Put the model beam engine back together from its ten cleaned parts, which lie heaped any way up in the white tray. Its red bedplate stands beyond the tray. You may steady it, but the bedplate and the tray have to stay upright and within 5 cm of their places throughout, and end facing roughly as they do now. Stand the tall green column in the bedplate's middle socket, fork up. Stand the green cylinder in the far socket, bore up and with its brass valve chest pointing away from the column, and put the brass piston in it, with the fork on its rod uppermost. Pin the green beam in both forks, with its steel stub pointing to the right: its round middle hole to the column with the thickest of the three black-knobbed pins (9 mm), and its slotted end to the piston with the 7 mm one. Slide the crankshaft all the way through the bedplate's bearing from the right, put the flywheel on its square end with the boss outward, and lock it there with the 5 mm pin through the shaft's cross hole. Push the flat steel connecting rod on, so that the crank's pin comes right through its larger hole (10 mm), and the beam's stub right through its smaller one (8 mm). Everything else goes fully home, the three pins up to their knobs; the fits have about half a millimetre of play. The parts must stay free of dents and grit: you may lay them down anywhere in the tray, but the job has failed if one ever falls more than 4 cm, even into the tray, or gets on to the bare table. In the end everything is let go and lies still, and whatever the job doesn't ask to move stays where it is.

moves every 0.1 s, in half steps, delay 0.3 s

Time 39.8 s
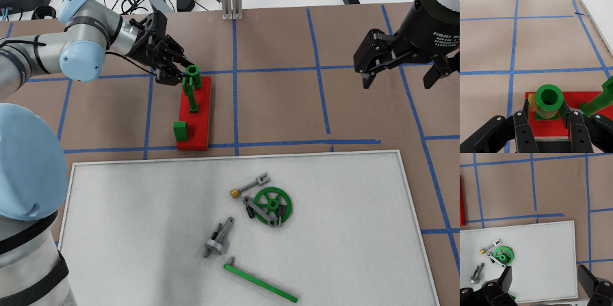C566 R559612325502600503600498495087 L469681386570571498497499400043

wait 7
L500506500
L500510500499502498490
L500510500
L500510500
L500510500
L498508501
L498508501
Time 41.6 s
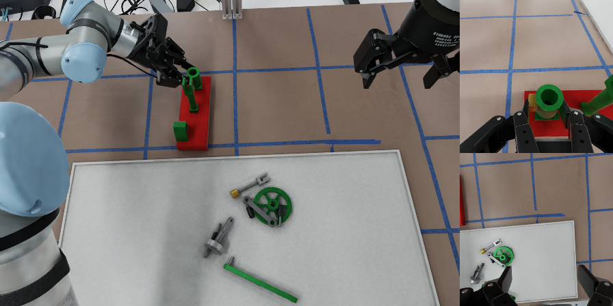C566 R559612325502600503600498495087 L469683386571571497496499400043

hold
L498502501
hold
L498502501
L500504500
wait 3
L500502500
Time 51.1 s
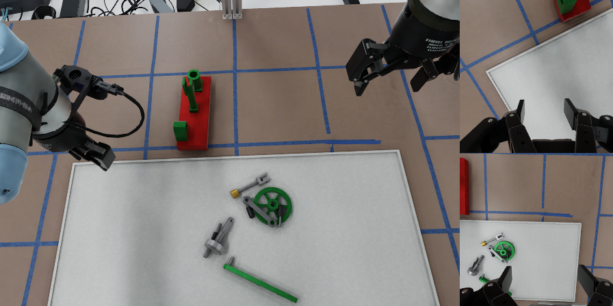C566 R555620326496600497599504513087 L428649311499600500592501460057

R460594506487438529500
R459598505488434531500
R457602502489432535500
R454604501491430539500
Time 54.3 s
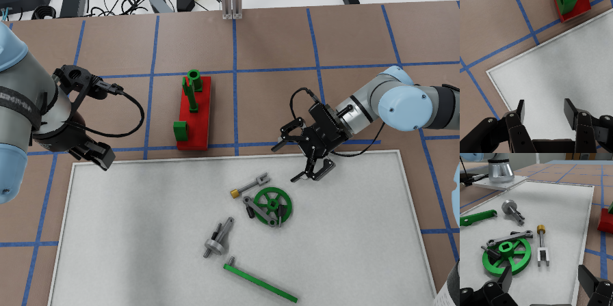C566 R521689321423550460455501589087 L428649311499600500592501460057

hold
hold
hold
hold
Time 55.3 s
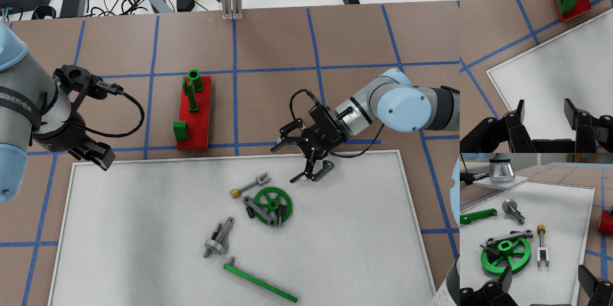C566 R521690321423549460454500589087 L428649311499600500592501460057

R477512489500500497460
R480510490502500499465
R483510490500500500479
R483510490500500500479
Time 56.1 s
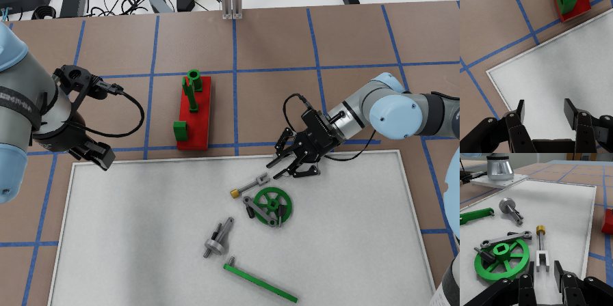C566 R517692320423550461454500589026 L428649311499600500592501460057

R488508494
R490506493
R491506494
R491506494
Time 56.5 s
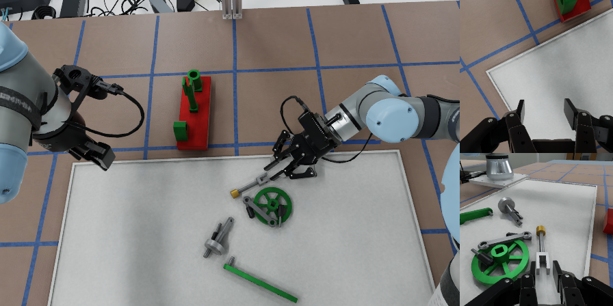C566 R515693319423550461455500589026 L428649311499600500592501460057

R491506494
R491506494
R491506494
R493504493
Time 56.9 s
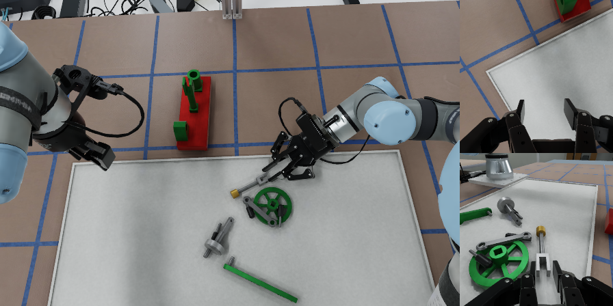C566 R514694319423550461455500589026 L428649311499600500592501460057

R494504495
R494504495
R492504496
R492506496
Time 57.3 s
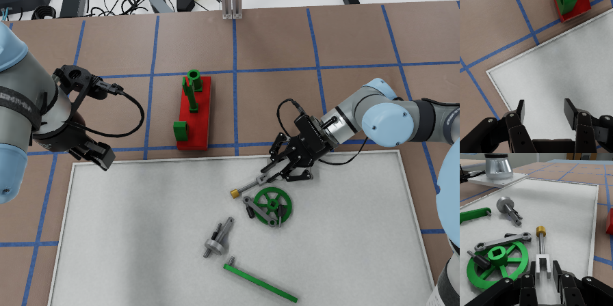C566 R514694318423550461455500589026 L428649311499600500592501460057

R494504495
R495504496
R496502495
R498502497
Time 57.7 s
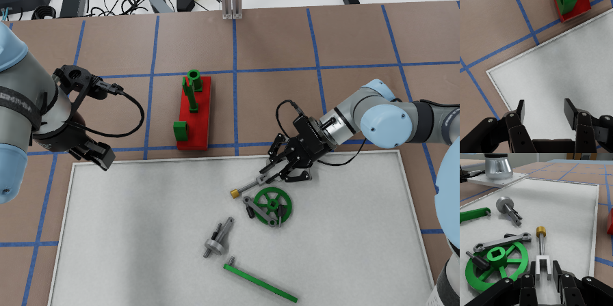C566 R513695318423550461455500589026 L428649311499600500592501460057

hold
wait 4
R500500500500500500473
R500500500500500500473
R500500500500500500473
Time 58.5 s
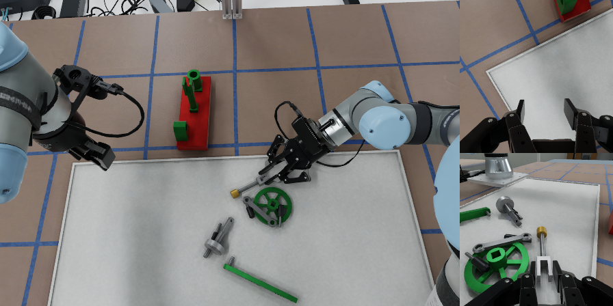C566 R512695317423550461454500589026 L428649311499600500592501460057

hold
R500500500500500500479
R500500500500500500479
R500500500500500500479
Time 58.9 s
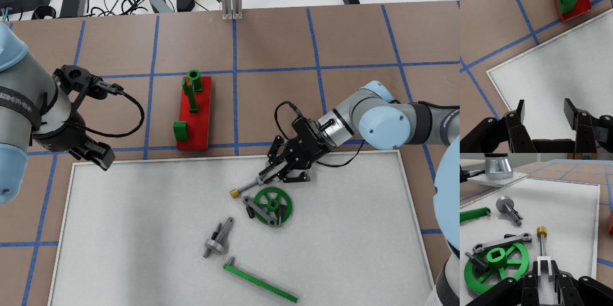C566 R512695317423550461454500589021 L428649311499600500592501460057

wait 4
R500488500
R500478500
R500454500
R500432503
R500440503
R501454504
R500470503
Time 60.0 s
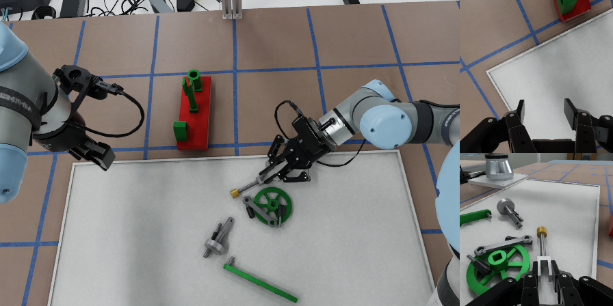C566 R512692317423550460454501589021 L428649311499600500592501460057

R500484503
R500490503
R500494503
R500496503
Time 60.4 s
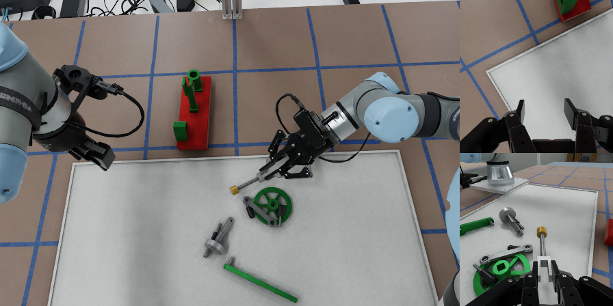C566 R512687317423550460454501589021 L428649311499600500592501460057

hold
hold
hold
hold
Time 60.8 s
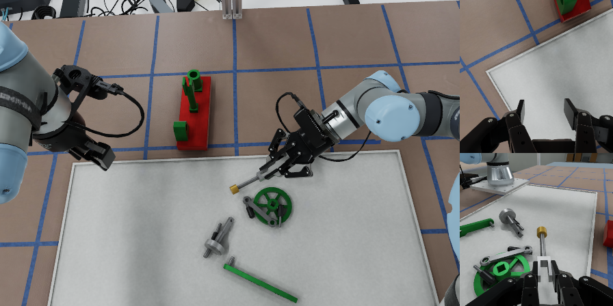C566 R512686317423550461454500589021 L428649311499600500592501460057

hold
L498494518
L490482569
L477468635
L463462699
L453466739
L449478741
L456488702
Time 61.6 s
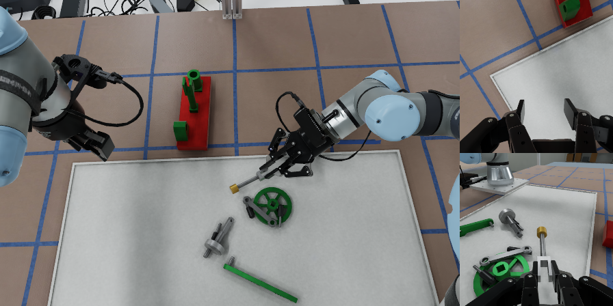C566 R512686317423550461454500589021 L427646321499600500592501460057

L469496641
L480500586
L488502545
L494500522
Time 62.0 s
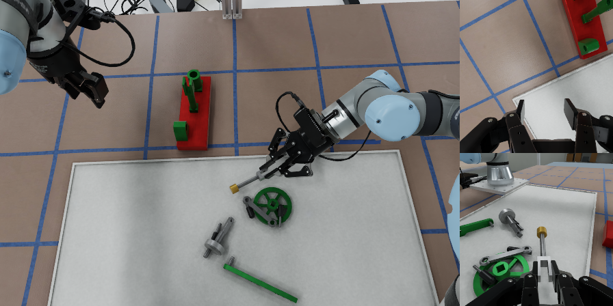C566 R512686317423550461454500589021 L421643349499600500592501460057

L497500510
hold
L501500494
L501500492
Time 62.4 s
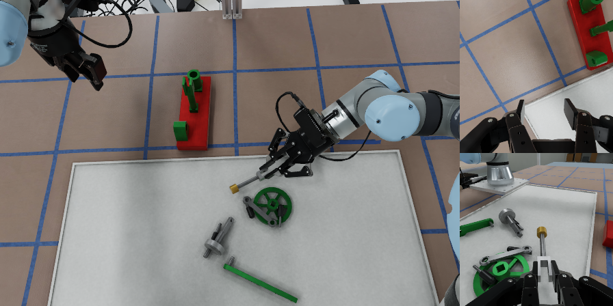C566 R512686317423550461454500589021 L420644354499600500592501460057

L503500490
L501500492
L501498494
hold
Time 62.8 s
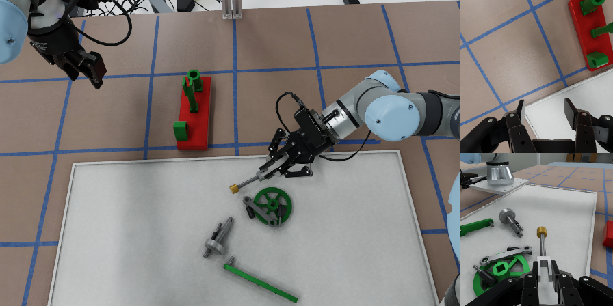C566 R512686317423550461454500589021 L420644354500600500592500460057

hold
hold
hold
hold
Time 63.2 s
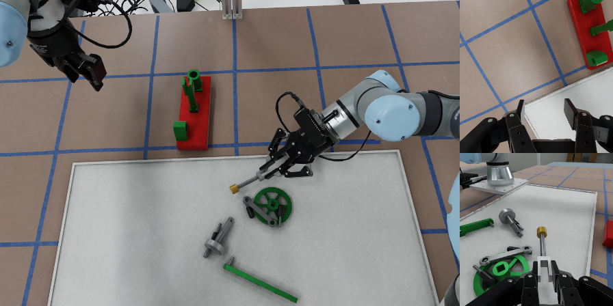C566 R512686317423550461454500589021 L420644353499600500592501460057

R500494507503494498490
R497478527516482491490
R493450559532464479490
R485412595551446468490
R474364625568432458490
R464318645583424450490
R468344617568440461490
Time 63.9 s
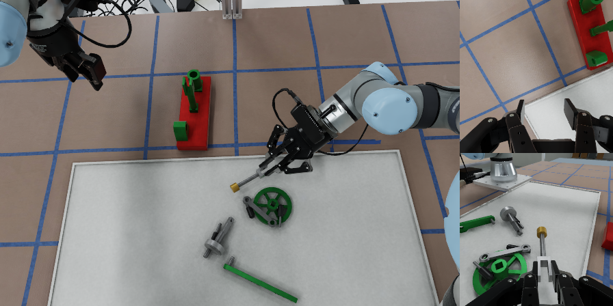C566 R512682323433560457443495582021 L420643353499600500592501460057

R460314615571442461490
R456298603569446462490
R456292593566452465490
R461318572555460470490
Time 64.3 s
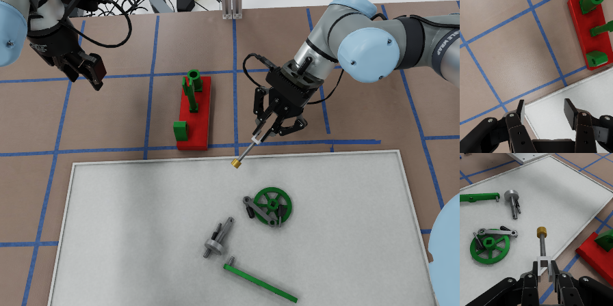C566 R508665337454580462423486562021 L420644353499600500592501460057

R472368547539474479490
R483418527523484488490
R491454514514492495490
R496476508508496497490
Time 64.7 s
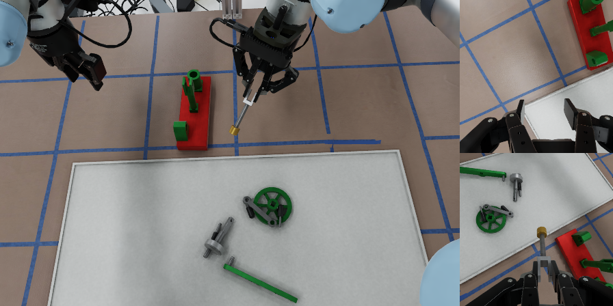C566 R504643347473593477411484542021 L420644353499600500592501460057

R498486504
R498490504
R500494503
R498496501
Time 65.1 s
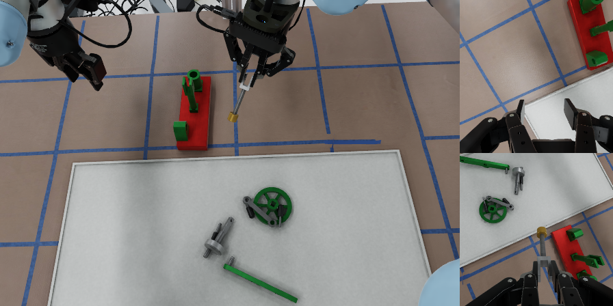C566 R503638349476595481409485538021 L420644353499600500592501460057

hold
hold
hold
hold
